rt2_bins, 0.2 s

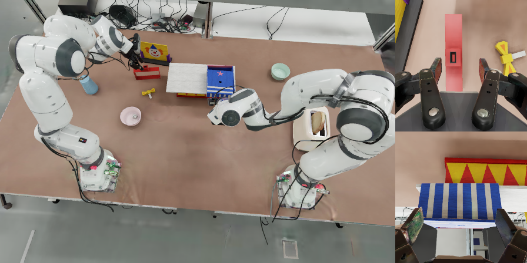R 346 -95 189, 70 5 -71, -7 100 0, 85. L 573 382 132, 6 -40 -91, -99 -17 1, 50. Camera -292 -4 1190, 40 2 -92, 8 -100 2

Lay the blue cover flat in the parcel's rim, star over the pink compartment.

0 128 128 128 128 128 128 0 129 128 129 128 128 128 106
